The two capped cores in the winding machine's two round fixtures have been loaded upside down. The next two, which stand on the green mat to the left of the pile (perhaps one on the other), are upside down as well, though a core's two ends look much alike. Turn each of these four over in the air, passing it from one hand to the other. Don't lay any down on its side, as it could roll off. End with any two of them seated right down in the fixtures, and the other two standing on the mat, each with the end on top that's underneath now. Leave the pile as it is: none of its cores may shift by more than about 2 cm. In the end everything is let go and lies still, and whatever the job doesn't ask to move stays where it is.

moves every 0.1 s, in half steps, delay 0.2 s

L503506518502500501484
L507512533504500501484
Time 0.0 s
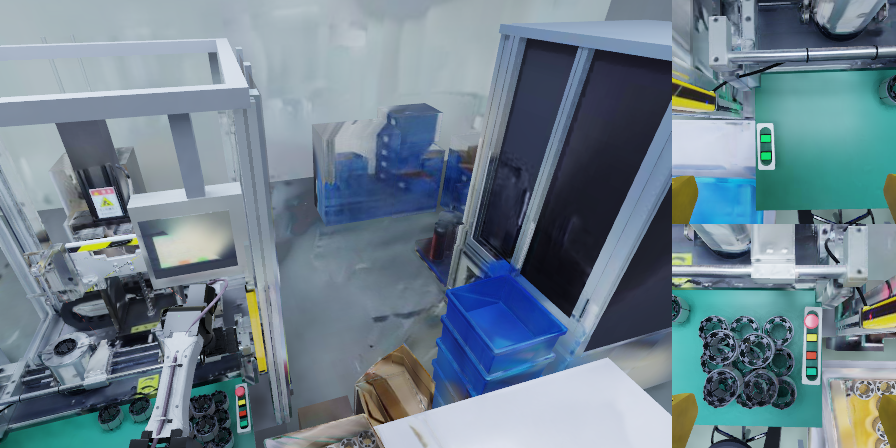C532 R418700419487589543595500530094 L286700384487588545596501527094

L510520557508498502492
L512528572508496500500
L513534579508496500500
L508526550504494499500
L508526550504494499500
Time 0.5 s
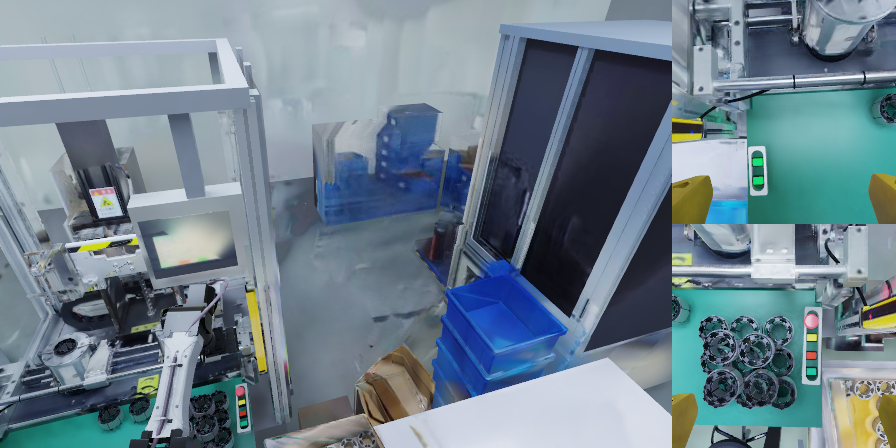C532 R418700419487589543595500530094 L289703396487585552597501524079

L509522561508494502500
L513530579510494503500
L509530557504494501500
L507530556504492501500
L508526565508494502500
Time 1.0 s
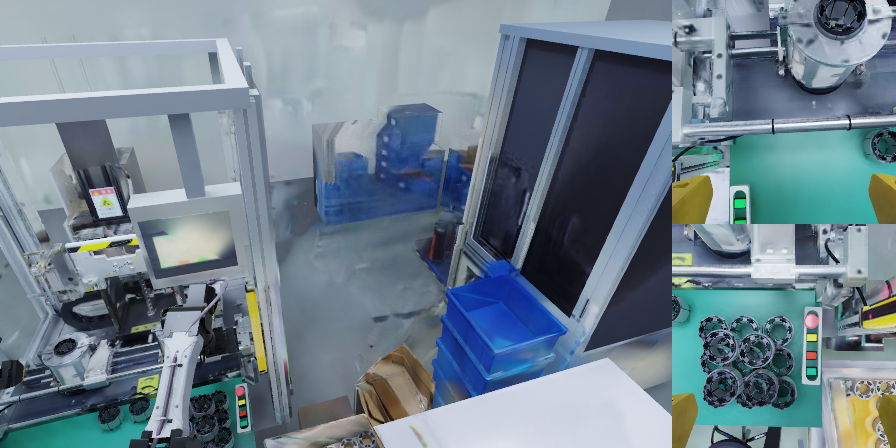C532 R418700419487589543595500530094 L292708409486582556597500524079

L513530579510494501500
L510532557504496501500
L509532557504494501500
L510528565508494502500
L513532579510496503500
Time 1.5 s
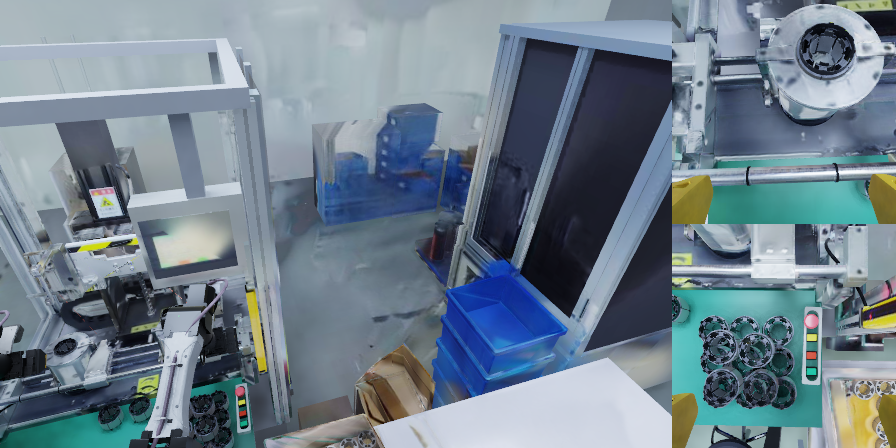C532 R418700419487589543595500530094 L294713422484578561597500526079

L510530559506496502500
L509526555506496502500
L507518554508496502500
L509518555508496502500
L506514550508496502500
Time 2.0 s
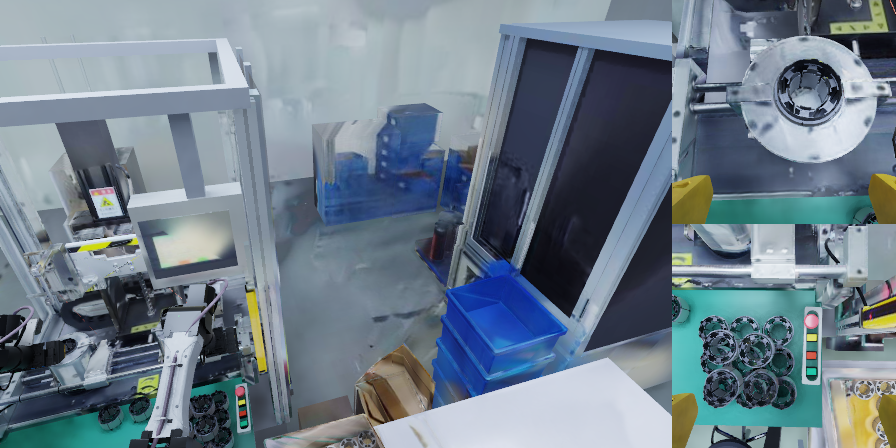C532 R418700419487589543595500530094 L297718435483574565597499526079

L506502545508496502500
L504494537508496502500
L502488536510496503500
L503482534512498503500
L501482534512498503500
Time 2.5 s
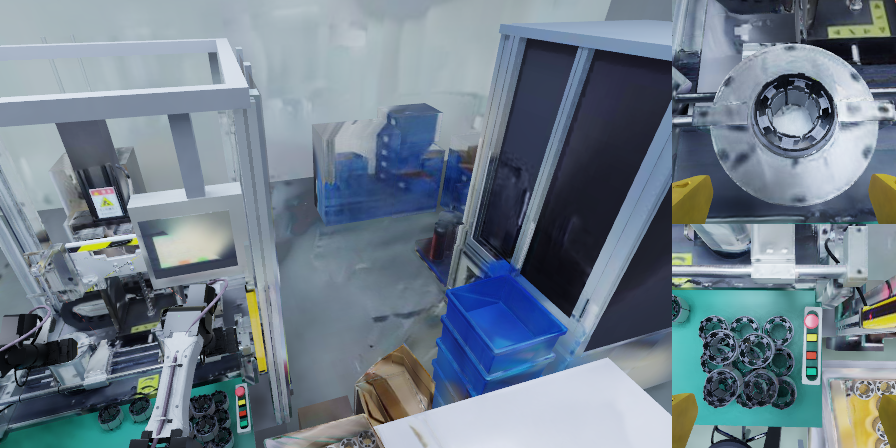C532 R418700419487589543595500530094 L298724441482574565596500527079

L503484532510498503500
L503484532508498502500
L503484532510498501500
L500480527510498501500
L500480521508498502500
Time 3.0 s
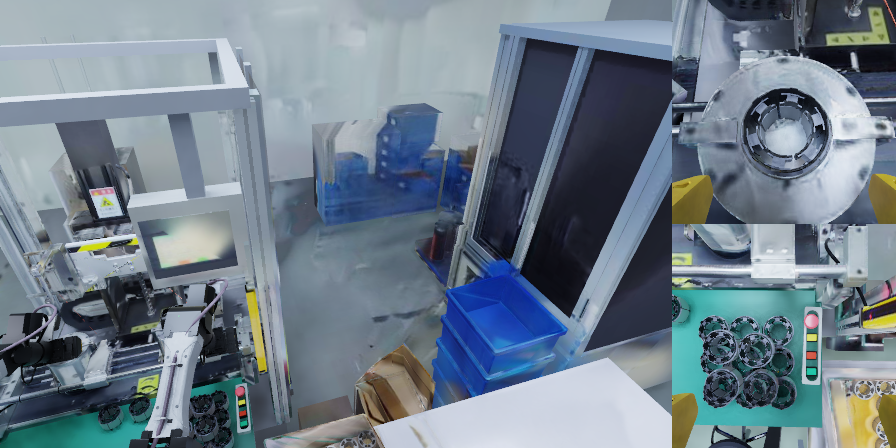C532 R418700419487589543595500530094 L299725445482572567596500527079

L501482517506498502500
L501482517506498502500
L499482516506498502500
L499482516506498502500
L501486511
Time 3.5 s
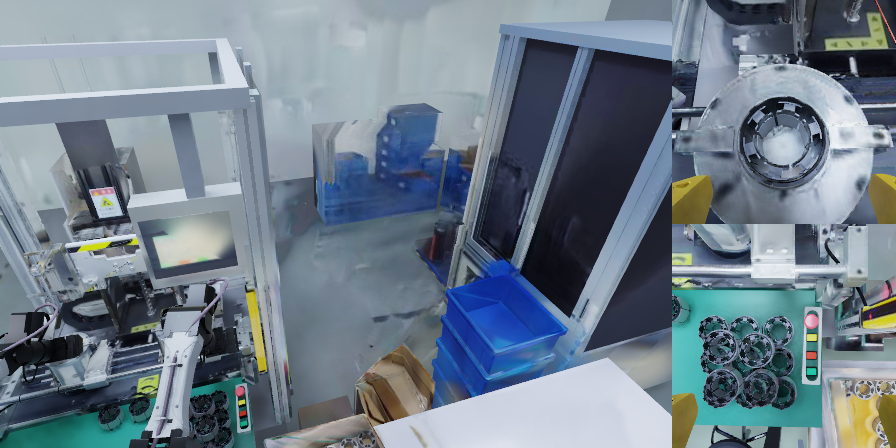C532 R418700419487589543595500530094 L299724446481571568596499527079

L500492506
L499496504
L499498504
hold
hold
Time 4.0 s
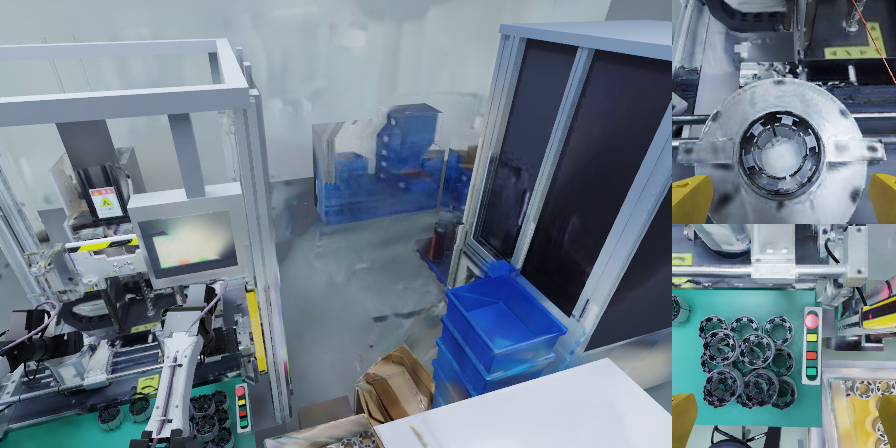C532 R418700419487589543595500530094 L299722447480570569596500528079

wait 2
L496502505
L492508512
L488514519
L484520520
L486520521
L486514513
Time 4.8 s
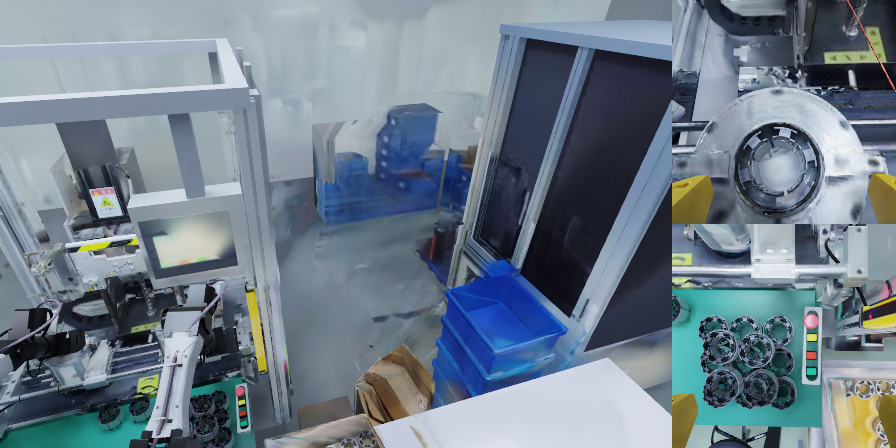C532 R418700419487589543595500530094 L298724451480570569596500528079

L485512508
L486512506
L486514506
L488518507
L488518505
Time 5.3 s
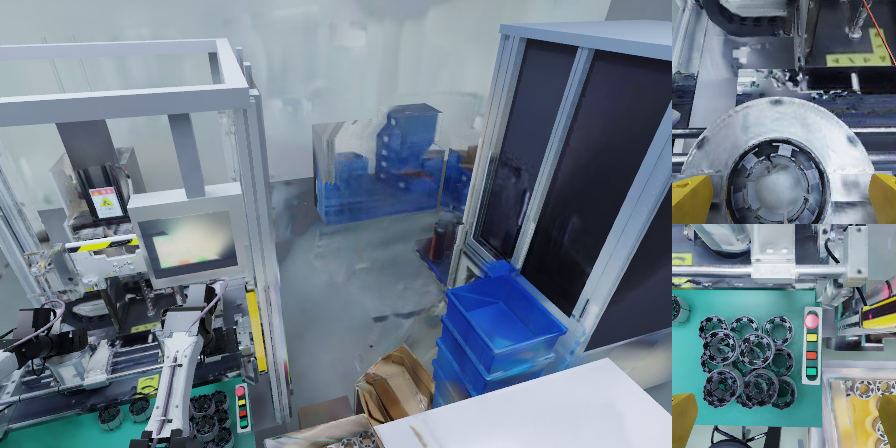C532 R418700419487589543595500530094 L297726453480569569596499528079

L489518503
L490512499
L489510495
L489512495
L491512495
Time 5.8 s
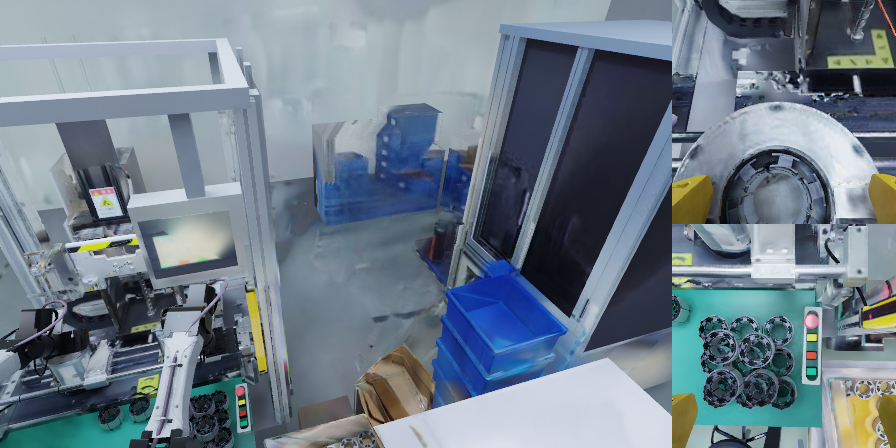C532 R418700419487589543595500530094 L297728455480569570596499529079

L491512495
L491512495
L493512494
L497512495
L501512496
L501512496
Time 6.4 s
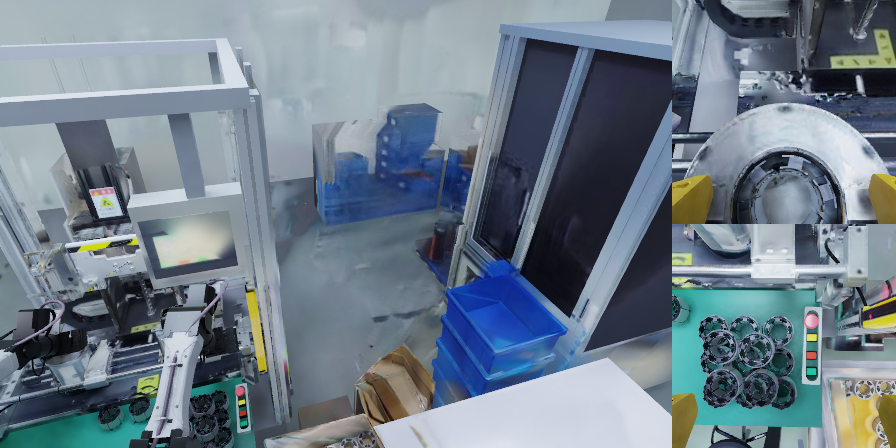C532 R418700419487589543595500530094 L295728455480569570596500528079

L501510496
L501510496
L499506498
L501504498
hold
